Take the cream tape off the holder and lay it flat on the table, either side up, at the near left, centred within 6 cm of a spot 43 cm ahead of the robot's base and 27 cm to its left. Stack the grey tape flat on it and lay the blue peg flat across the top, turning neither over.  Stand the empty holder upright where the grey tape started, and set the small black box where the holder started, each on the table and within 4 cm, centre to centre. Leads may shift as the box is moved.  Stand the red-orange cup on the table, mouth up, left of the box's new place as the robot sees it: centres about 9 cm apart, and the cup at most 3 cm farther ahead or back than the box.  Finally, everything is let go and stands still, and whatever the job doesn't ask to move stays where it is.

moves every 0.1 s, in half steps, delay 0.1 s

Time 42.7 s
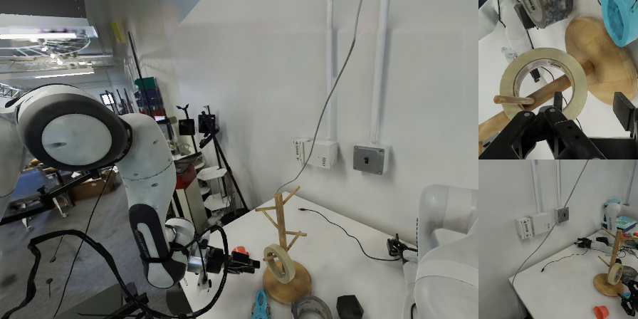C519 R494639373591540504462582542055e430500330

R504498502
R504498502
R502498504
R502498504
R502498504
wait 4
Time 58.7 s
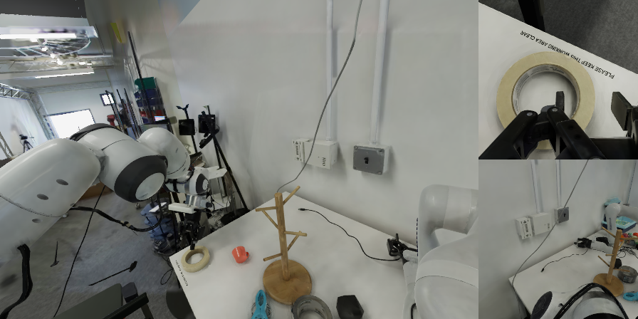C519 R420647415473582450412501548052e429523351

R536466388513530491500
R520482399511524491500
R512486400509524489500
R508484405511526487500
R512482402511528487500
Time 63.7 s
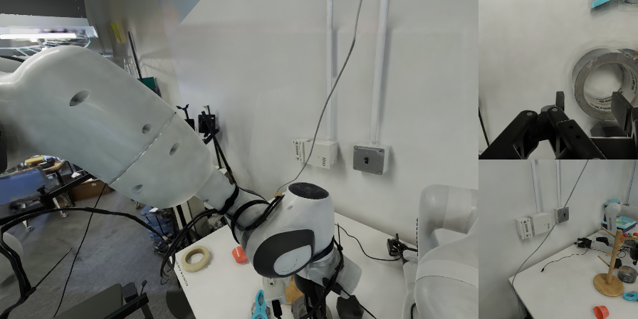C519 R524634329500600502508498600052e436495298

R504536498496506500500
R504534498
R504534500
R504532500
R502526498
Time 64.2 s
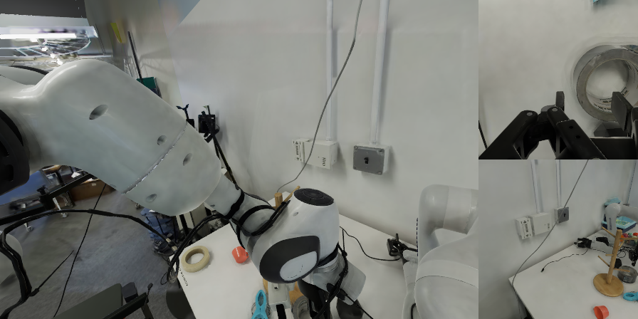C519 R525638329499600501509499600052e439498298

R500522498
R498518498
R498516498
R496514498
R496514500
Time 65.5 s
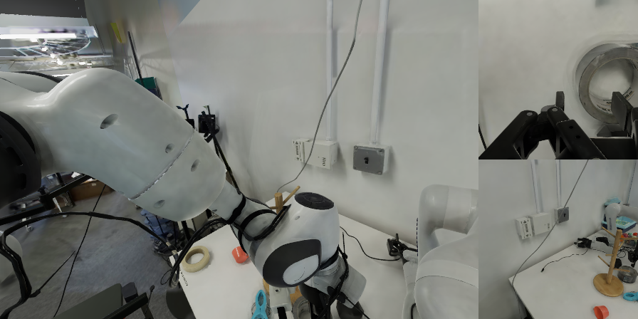C519 R525640328500600500510500599052e440500298

R496502500
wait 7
R496498500
R496498500
R496498500
R496526502
R498554502
R498574502
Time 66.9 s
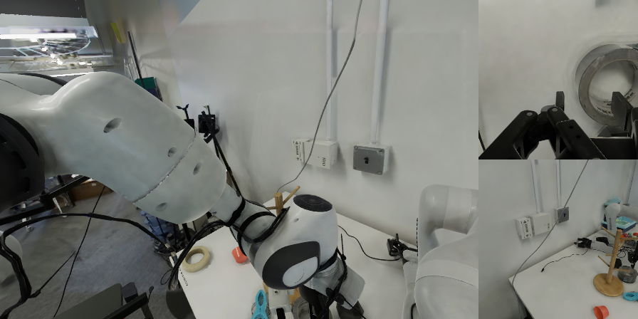C519 R524642329500600500510500599052e441501298

R502586502
R506572499
R512554499
R518534500
R520524498
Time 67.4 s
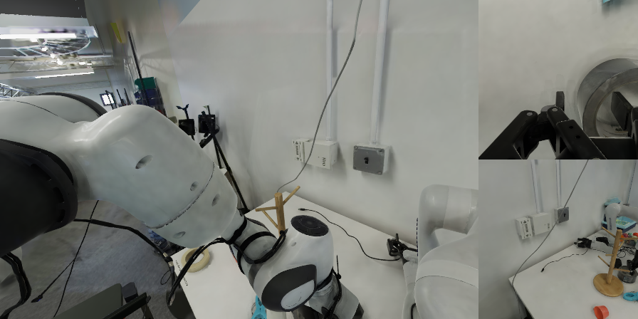C519 R522654329499600501510499599052e445506298

R520516498498500498460
R518512498498500498460
R516510498498500498460
R516508496498500498461
R516508496498500500471
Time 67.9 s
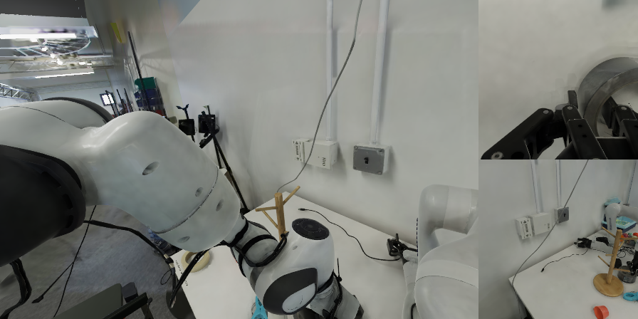C519 R523655329500600502510498599019e445508298

R514508497498500500481
R514508497498500500485
R512508497498500500485
R512508497498500500485
R512508497
R512508497
R512508497
R512508497
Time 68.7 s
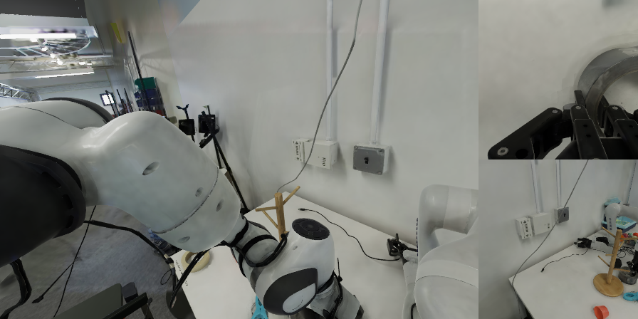C519 R523655329500600501511499599015e445508298

R508478497
R502448500
R468420501498494502490
R434396501498486502490
R400406505498482504490
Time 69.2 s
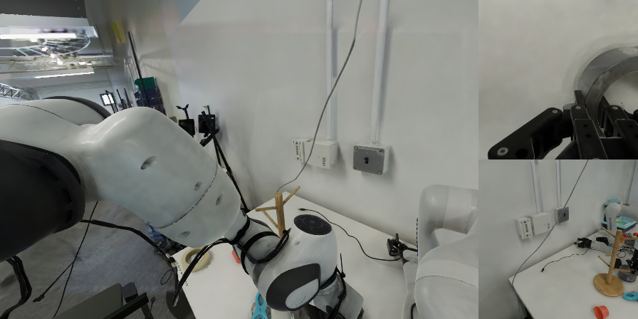C519 R525650329502600500509499600015e443505299

R375426501500478504490
R363448496500476504490
R391466493502480504490
R396472501502480502490
R400474508502480500490
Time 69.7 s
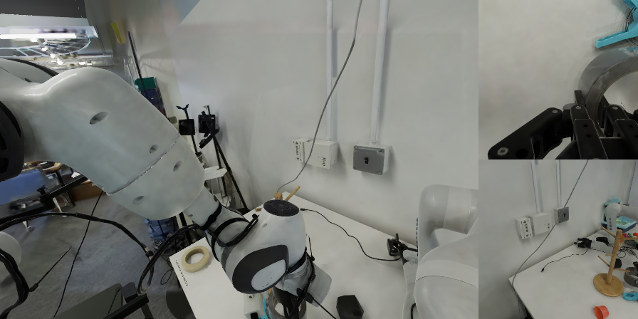C519 R508643331500600499499501600015e435494300

R393472517502476500490
R415472511502480498490
R416470519500480498490
R416470527500480498490
R410472540500478498490
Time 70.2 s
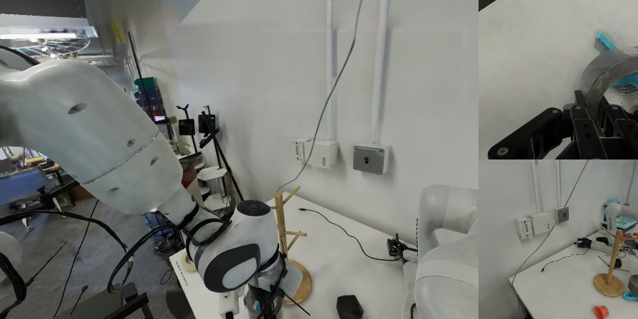C519 R495643335499600500490499600015e430489301

R425474532500480498490
R427474536500482496490
R428474542500482496490
R423474550500482496490
R436474539500486496490
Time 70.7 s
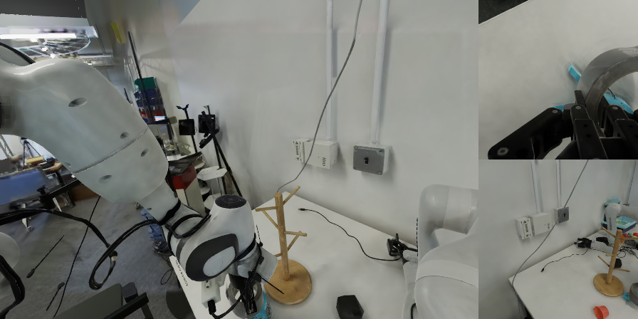C519 R483642344499600501480499598015e426486305

R436474543498488496490
R437474547498486496490
R431474555500486496490
R442476544500488496490
R440476545500488496490
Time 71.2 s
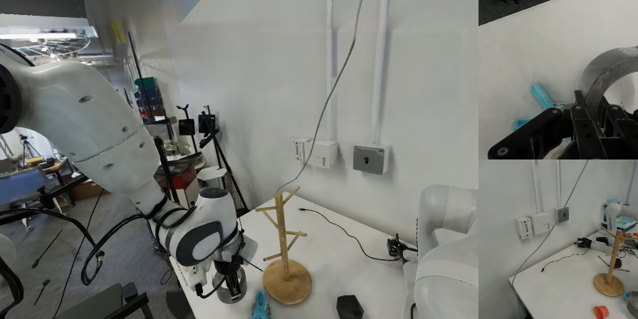C519 R472642355498600501471499596015e422484309

R441476546500488496490
R434476557500486496490
R446478544500490496490
R445478546500490496490
R445478548500488496490
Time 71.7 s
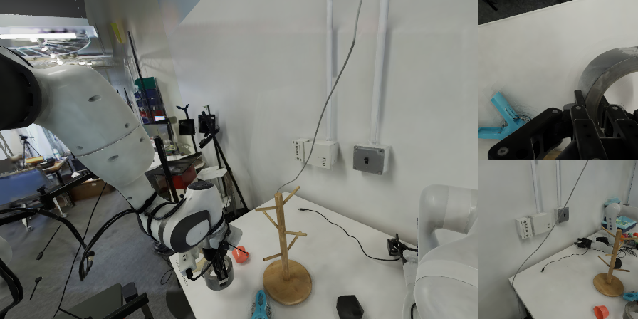C519 R463641366498600501464499593015e420484314

R438478557500486496490
R448478544500490496490
R449478548500490496490
R449478550498488496490
R444478558498486496490
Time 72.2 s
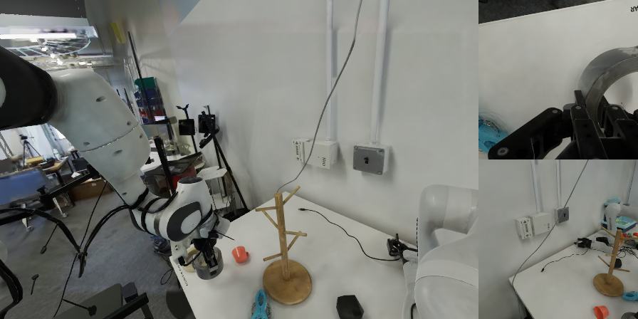C519 R452641378498600501457498590015e417484320

R457478547498490496490
R455478551498490496490
R453480553498488496490
R448482562498486498490
R459484547496490498490
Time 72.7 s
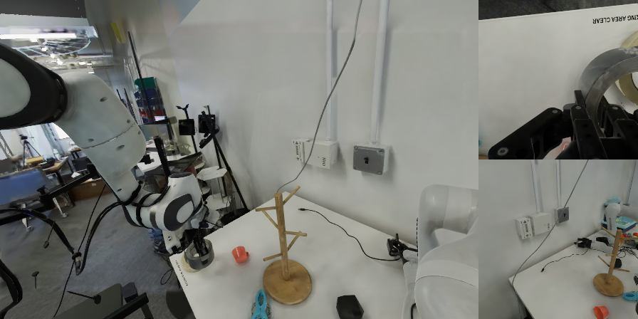C519 R443639389500600502450498587015e414484324

R462498544496490498490
R468512540496492498490
R470520537496492500490
R473524533496494500490
R483520526
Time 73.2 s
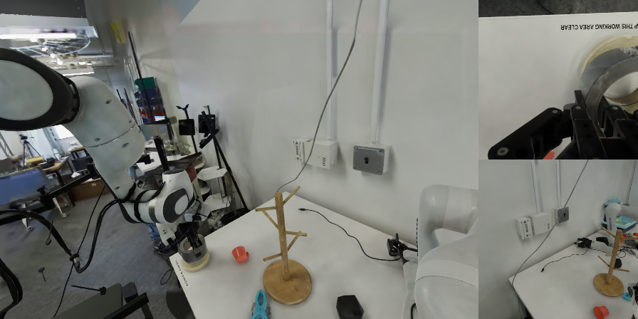C519 R435641397499600502446498584015e413485329

R492520515
R499518508
R502518504
R502516504
R501516506500498498490
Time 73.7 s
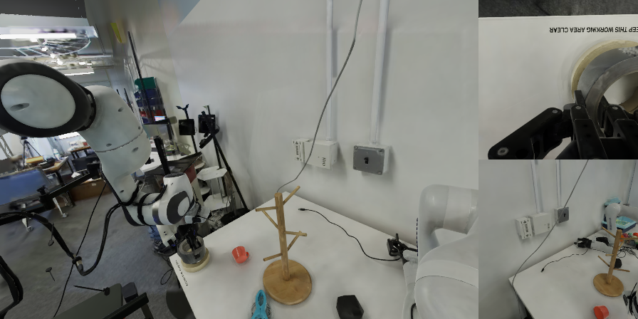C519 R434645399499600500445499584015e415489333

R499514506
R499512508
R499506506
R501502506
R503496506
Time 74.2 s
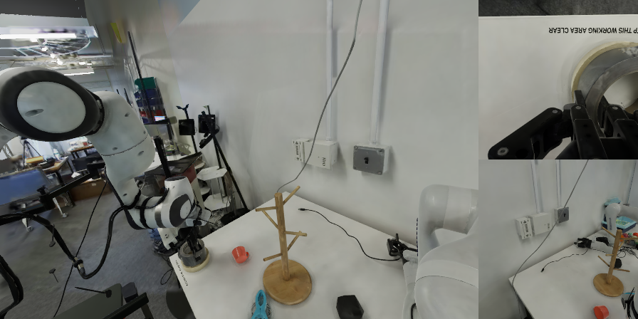C519 R434648399499600499445500583015e416491335

R500496504
R500496504
R500496504
R500496504
R500496504
R500496504
R500496502
R500496502
R500496500
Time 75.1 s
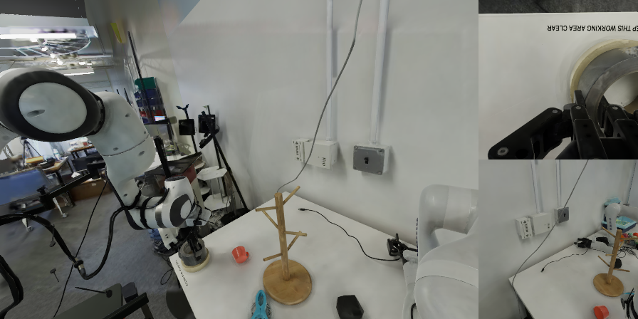C519 R434648400500600500444500583015e416491335

R500496500
R500496498
R500496498
R500496498
R500496498
R500496498
R500496498
R500496498
R500496498
R500496498
R500496498
R500496498
R500496498
R500500498
R500504498
R500506496500500500540
R500504498500500500540
R498504498500500500540
R498504496500500500530
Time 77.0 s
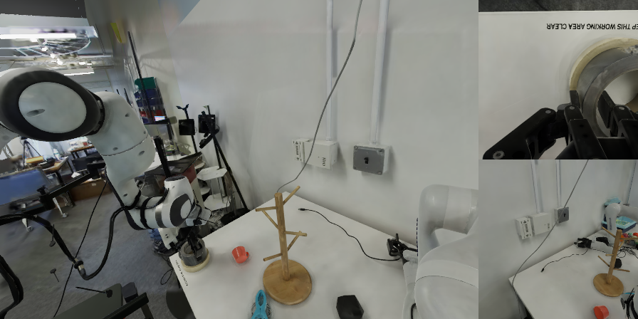C519 R434648400500600500444500583034e416491335

R498504496500500500521
R498504496500500500511
R497506494
R497506494
R497506494
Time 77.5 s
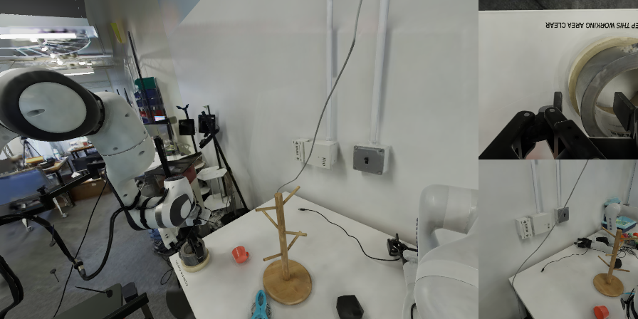C519 R434648401501600501444500583055e416491335

R497504494
R497504494
R497504494
R497504494
R495504494
R497474494
R498442496
R512414477500496502500
R523396453498492502500
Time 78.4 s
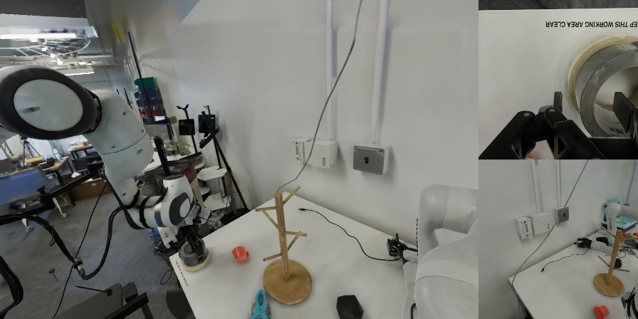C519 R435644401501600502445499583055e414488332

R540422425496488502500
R550454406496486502500
R548484400496486502500
R530500424496488504500
R529504435499488506494
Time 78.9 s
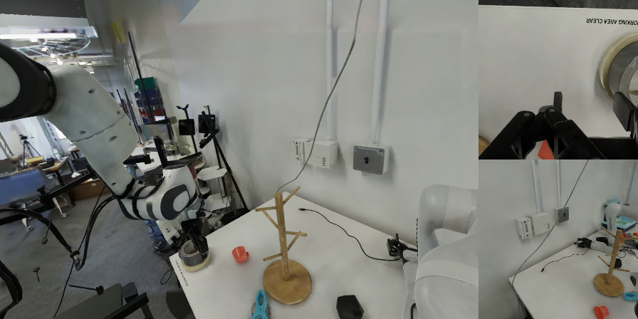C519 R444635387502600500440501580055e410481322

R536504438501486506494
R547502431502484504500
R539500446504488504500
R542500443504488504500
R544500441504486504500
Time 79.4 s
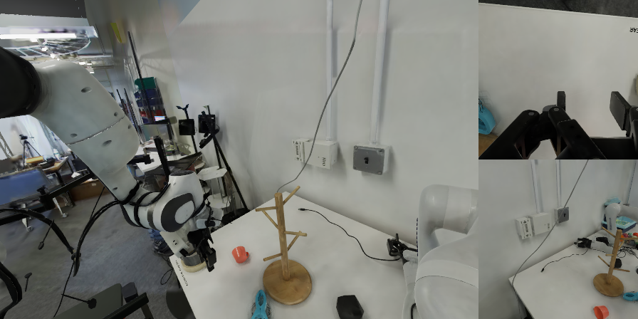C519 R451636377501600499436501577049e412480318

R551500432504486504500
R541498445504488504500
R544498445502488502500
R548498443502486502500
R556500438502486502500
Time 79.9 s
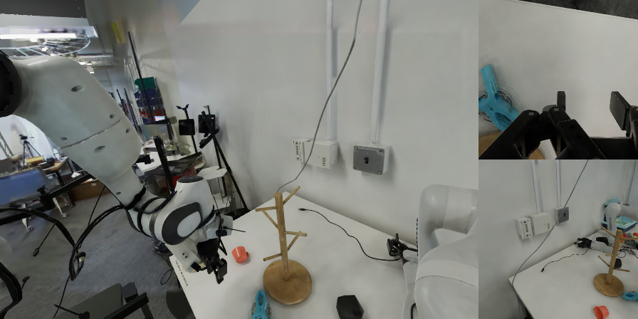C519 R460637366500600500431500573049e415480313

R547500449504488502500
R551500448504488502500
R555502448504486502500
R564504443502486502500
R554504458502488502500
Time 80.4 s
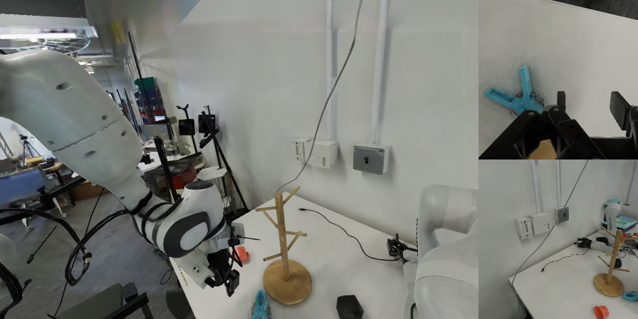C519 R468637354501600500427501568049e416480309

R554512460502488504500
R551520466502488504500
R549524469502488504500
R547526471502488504500
R542526477502490504500
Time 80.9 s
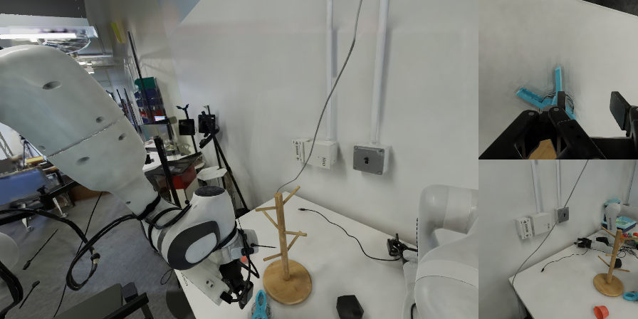C519 R477637345501600500424501565049e419481305

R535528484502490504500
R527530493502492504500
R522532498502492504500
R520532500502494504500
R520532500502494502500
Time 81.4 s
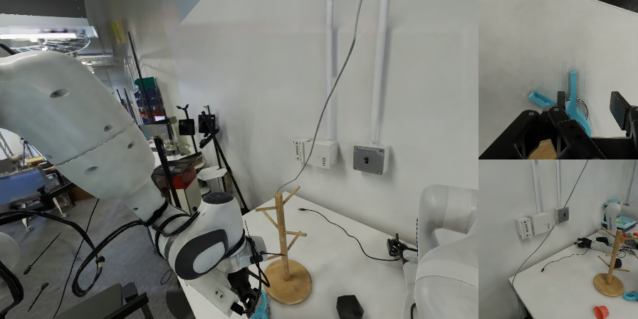C519 R480641342500600499423501563049e423484304

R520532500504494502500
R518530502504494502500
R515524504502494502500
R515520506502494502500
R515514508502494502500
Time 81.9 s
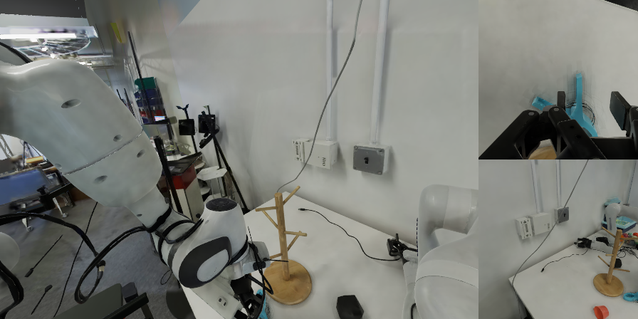C519 R481644341500600499422500563049e425486304

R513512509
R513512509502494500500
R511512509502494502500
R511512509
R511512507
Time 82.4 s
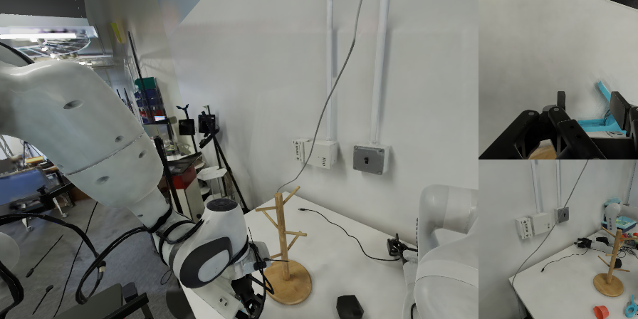C519 R481644341500600500422501563049e426486304

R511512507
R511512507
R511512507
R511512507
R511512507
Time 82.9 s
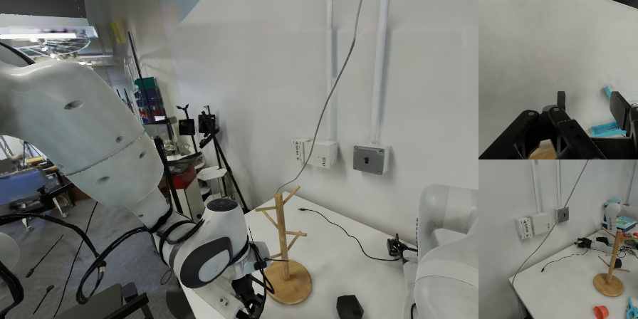C519 R482644341500600500422500562049e426486304

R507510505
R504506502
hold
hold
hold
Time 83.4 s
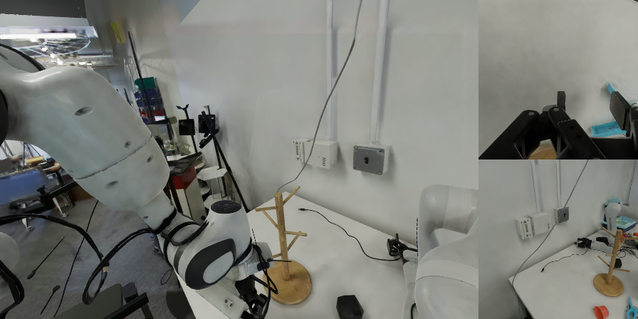C519 R483645342500600500421500561049e428488304

hold
R496498502500490500500
R493498509500480500500
R488498515500468500500
R482498522500458500500
R477498527500450500500
R475498527500448500500
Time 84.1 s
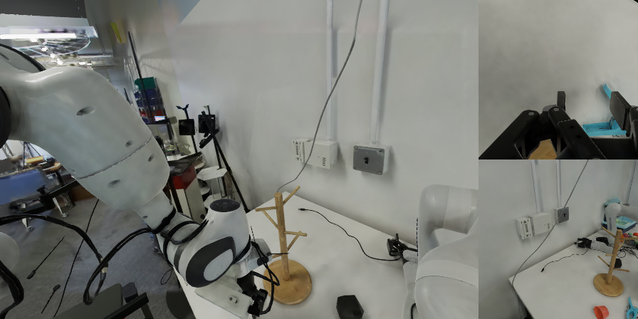C519 R482645345500600501410500544049e428488304

R474500525500446500500
R474500523498446500500
R472498521498446502500
R472498521498446502500
R474502521500446502500
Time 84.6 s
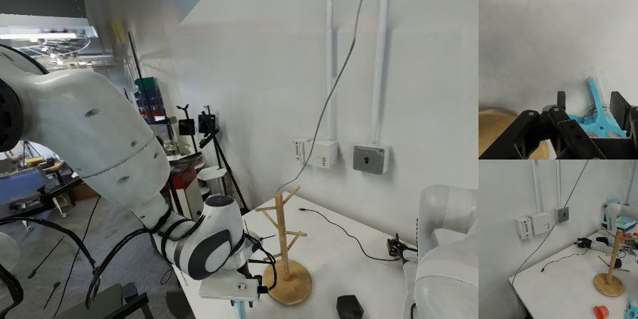C519 R479645350500600501401500511049e428488305

R476506519500446500500
R479526512500460500500
R483540508500472500500
R489548507500482500500
R495548509500488500500
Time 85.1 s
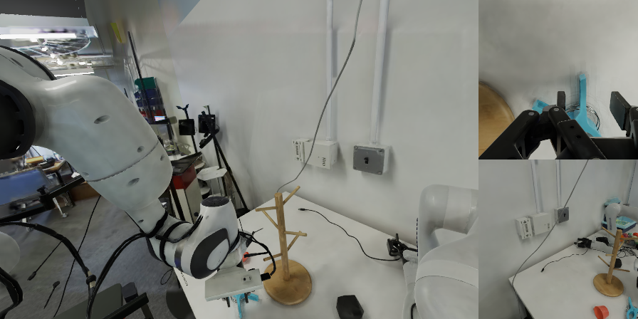C519 R475649352499600500401499487049e431490305

R499540512502492500500
R503534512
R505528512
R505524510
R503522510
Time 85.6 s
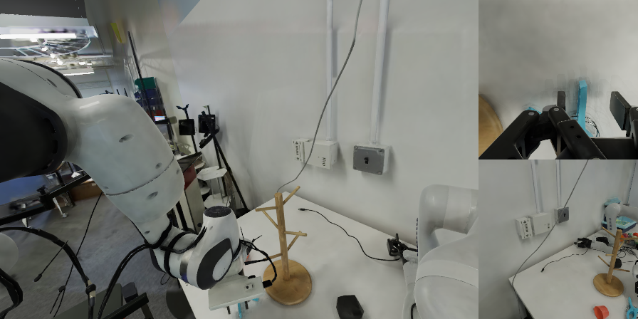C519 R475656352498600500401498484049e435495307

R503522510
R501520508
R501514508
R501508508
R501504510
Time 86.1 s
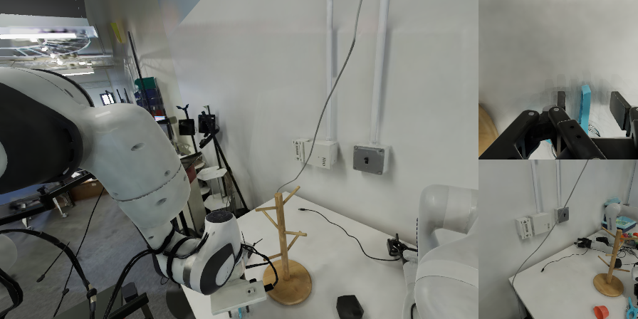C519 R475659352498600500402498482049e437497308

R501500510
R501500508
R501500506
R500500504
R498500504
R498500504
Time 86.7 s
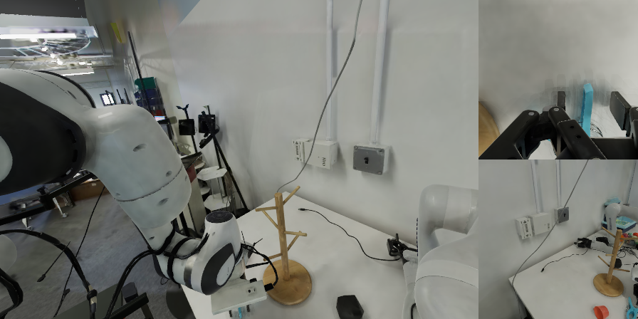C519 R475659353499600500402499483049e437497309

R498500504
R498500504
hold
hold
hold
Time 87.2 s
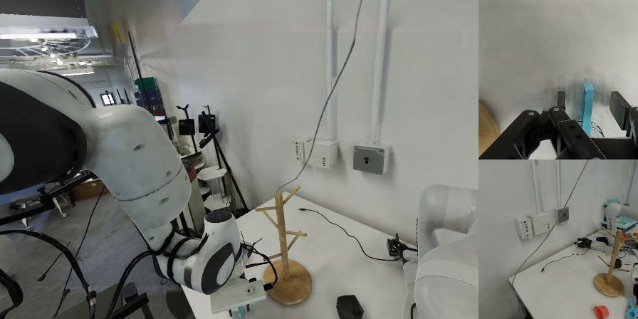C519 R475659353499600501401499483049e437497309

hold
hold
hold
R500500498500500500460
R500500498500500500460
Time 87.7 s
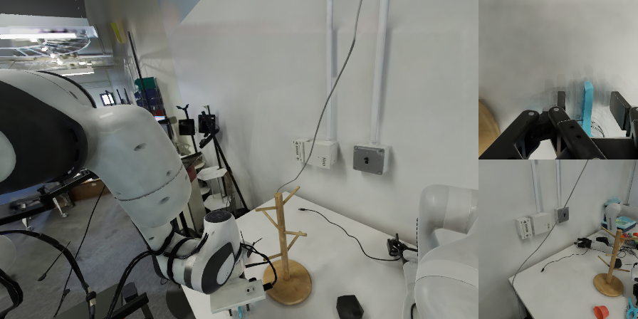C519 R475659353499600501401499484047e437497309

R498500500500500500460
R498500500500500500463
R498500500500500500473
R498500500500500500483
R498500498500500500491
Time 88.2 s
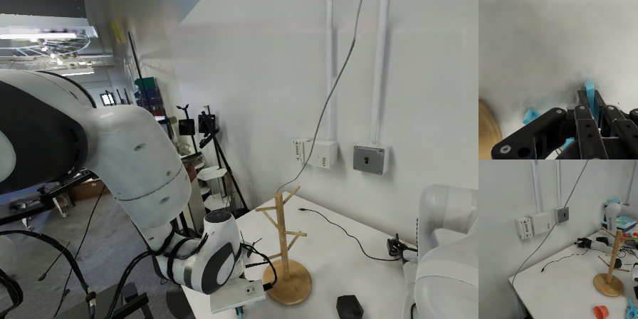C519 R475659353500600501401500484009e437497309

R498500498498500500491
R498500498498500500491
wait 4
R496468500
R494436501
R472404521
R447378536
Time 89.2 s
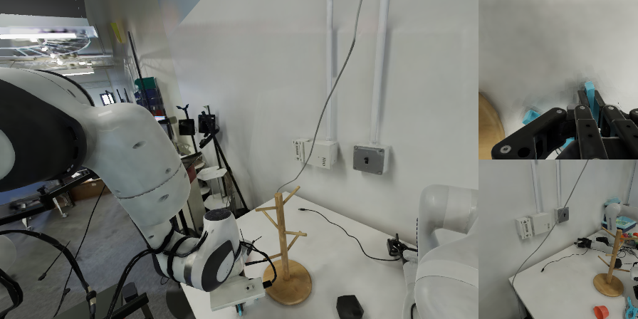C519 R475657355500600501401500484009e435496309

R426390542
R416412541
R413436537
R432458521
R436462525
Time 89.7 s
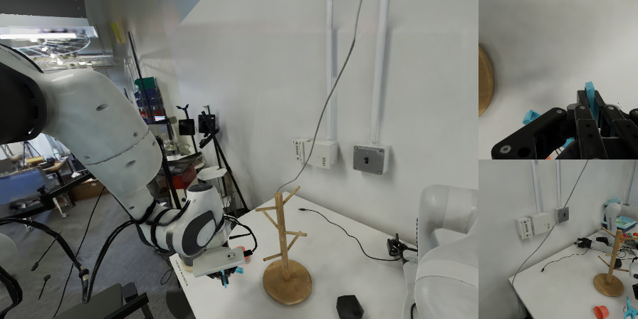C519 R463642368500600502401500483008e424486311

R435462531
R430458542
R441462532
R439460533
R439460533
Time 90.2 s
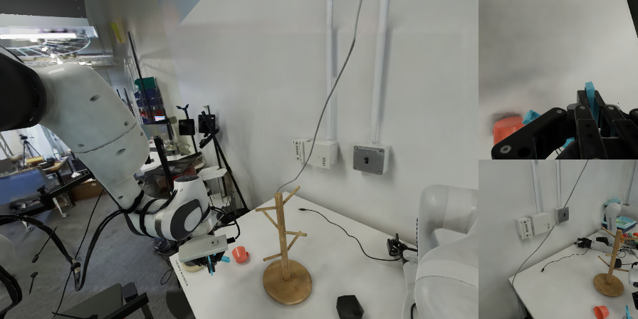C519 R453638377499600502401500483008e418483314

R434458539
R445462530
R443462532
R441462534
R434460539
